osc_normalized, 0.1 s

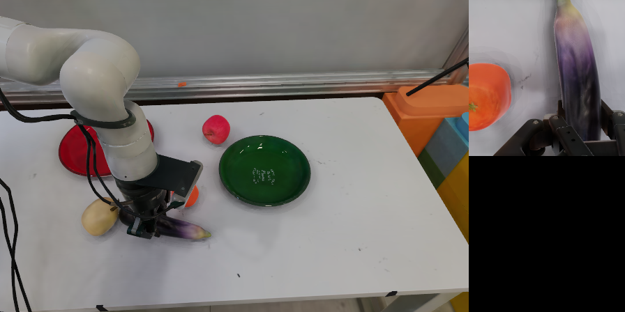R 366 75 29, 0 1 -100, -99 -14 0, 33. Camera 134 -214 613, 61 28 -74, 40 -91 -1

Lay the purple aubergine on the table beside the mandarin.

[-0.004, -0.003, -0.007, 0.000, 0.000, 0.000, 1.00]
